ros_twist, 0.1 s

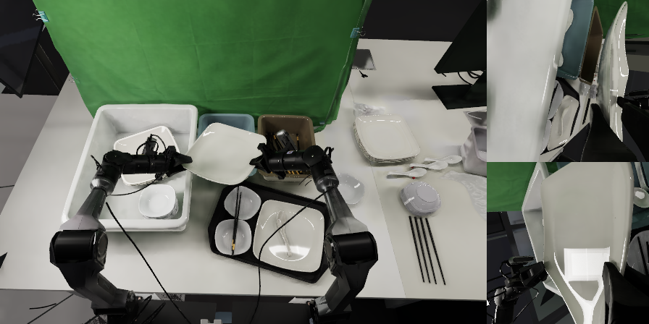R 410 -82 235, 31 73 -61, -28 -55 -79, 6. L 403 141 230, 39 -78 -49, 23 -43 87, 29. Camera -115 -37 1039, 55 -1 -84, 3 -100 3

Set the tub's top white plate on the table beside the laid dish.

right_twist: {linear: {x: 0.000, y: 0.001, z: -0.005}, angular: {x: 0.00, y: 0.00, z: 0.00}}
right_gripper: {position: 0.000}
left_twist: {linear: {x: -0.043, y: 0.093, z: 0.062}, angular: {x: 0.01, y: -0.01, z: 0.19}}
left_gripper: {position: 0.030}
